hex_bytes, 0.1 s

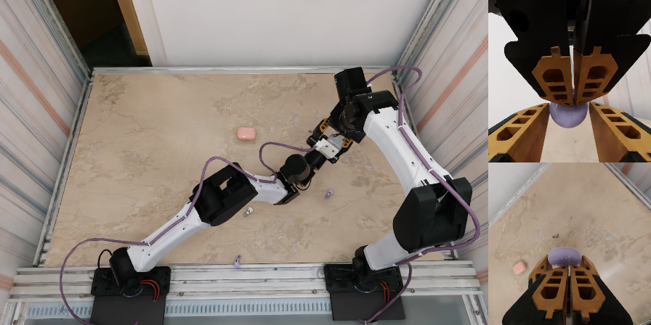R 276 756 543, 14 88 45, 79 17 -59, 0. L 271 778 556, 63 -37 69, 78 22 -59, 49. Camera 950, 0 87 50, 100 -1 0

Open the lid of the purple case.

8148028027F7805803FFF7FA7FC8018037FB805EE1
